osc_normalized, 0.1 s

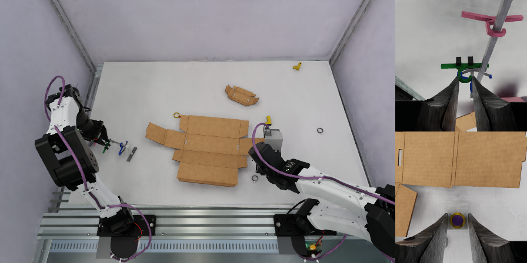R 215 -187 48, 71 -3 -70, -3 -100 1, 25. L 284 409 92, -1 1 -100, 96 -28 -2, 16. Camera -167 21 946, 50 4 -87, 0 -100 -4

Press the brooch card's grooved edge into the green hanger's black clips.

[0.000, 0.000, 0.000, 0.000, 0.000, 0.000, 1.00, 0.000, 0.000, 0.000, 0.000, 0.000, 0.000, 1.00]
